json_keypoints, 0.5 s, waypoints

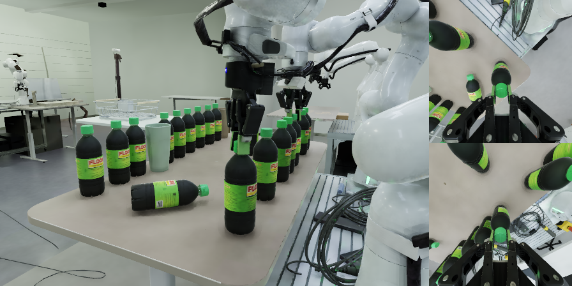R 291 -98 184, -4 4 -100, -70 -71 0, 31. L 295 427 182, 2 3 -100, -68 74 1, 31. Camera 98 962 315, 42 -88 -22, -90 -43 1
{"right": {"points": [295.1, -102.1, 303.4, 308.5, -79.8, 183.6, 272.8, -115.8, 183.6]}, "left": {"points": [293.0, 423.9, 302.0, 278.0, 445.9, 182.3, 312.4, 408.5, 181.9]}}

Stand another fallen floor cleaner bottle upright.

{"right": {"points": [296.2, -101.5, 303.7, 301.2, -88.0, 183.9, 282.9, -106.5, 183.9]}, "left": {"points": [294.3, 422.8, 302.1, 288.5, 434.9, 182.1, 305.9, 415.9, 182.1]}}
